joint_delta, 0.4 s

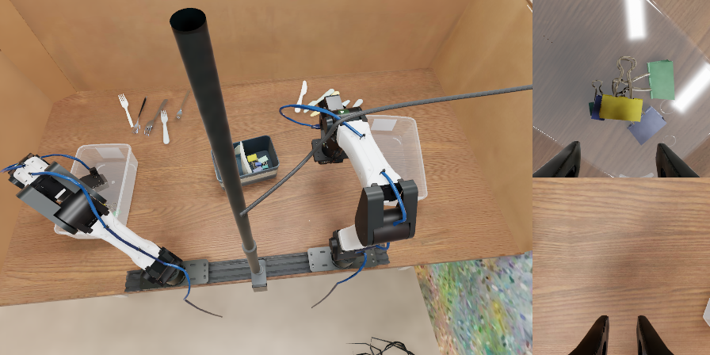R joints 5 79 66 -68 1 5, 268 -232 164, 16 0 -99, 0 -100 0, 19. L joints 51 113 84 -63 6 105, 235 516 70, 4 -12 -99, -81 -59 4, 48. Camera -188 -23 965, 46 -2 -89, -9 -100 -2

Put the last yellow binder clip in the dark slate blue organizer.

R500500500500500500501 L489515506496508508501
